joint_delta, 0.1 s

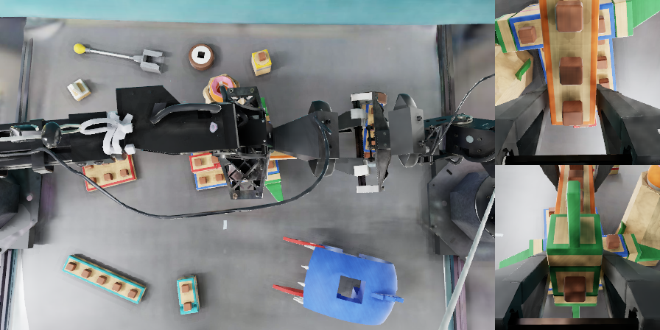R joints -34 -12 66 -53 -44 26, 88 -133 144, -4 94 -34, 100 6 6, 31. L joints 8 23 -14 4 63 4, 81 -23 149, 6 -6 -100, -100 -5 -6, 31. Camera -13 -23 721, 12 0 -99, 2 -100 0

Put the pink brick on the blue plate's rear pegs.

R504504498507499495469 L500500500500500500469
